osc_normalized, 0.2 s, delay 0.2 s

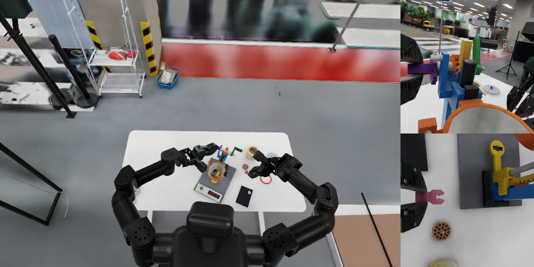R 483 -291 83, 17 44 -88, 88 -47 -7, 15. L 595 -70 214, 51 -79 -34, -35 17 -92, 16. Camera -109 45 1399, 56 -1 -83, 2 -100 2

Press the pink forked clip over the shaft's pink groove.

[0.040, 0.108, 0.069, 0.206, -0.080, -0.014, 1.00, 0.003, -0.001, 0.000, 0.000, 0.000, 0.000, 1.00]
